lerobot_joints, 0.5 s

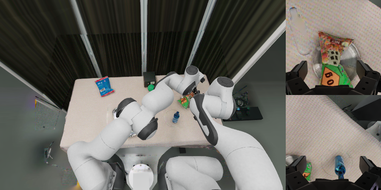R joints 1 -42 -19 -157 -14 116 85, 311 -357 282, 1 0 -100, -68 73 0, 85. L joints -52 54 8 -64 -11 137 -35, 574 -375 146, 20 -27 -94, -79 -62 1, 78. Camera -102 -14 1135, 54 1 -84, 2 -100 0
{"right_j1.pos": 1.0, "right_j2.pos": -42.1, "right_j3.pos": -19.1, "right_j4.pos": -156.8, "right_j5.pos": -13.8, "right_j6.pos": 115.9, "right_j7.pos": 85.1, "right_grip.pos": 100, "left_j1.pos": -52.4, "left_j2.pos": 54.1, "left_j3.pos": 7.7, "left_j4.pos": -63.9, "left_j5.pos": -11.2, "left_j6.pos": 136.9, "left_j7.pos": -34.6, "left_grip.pos": 91}

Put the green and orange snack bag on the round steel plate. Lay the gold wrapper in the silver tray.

{"right_j1.pos": 1.0, "right_j2.pos": -42.1, "right_j3.pos": -19.1, "right_j4.pos": -156.8, "right_j5.pos": -13.8, "right_j6.pos": 115.9, "right_j7.pos": 85.1, "right_grip.pos": 99, "left_j1.pos": -52.5, "left_j2.pos": 54.4, "left_j3.pos": 7.7, "left_j4.pos": -63.6, "left_j5.pos": -11.2, "left_j6.pos": 136.9, "left_j7.pos": -34.5, "left_grip.pos": 92}
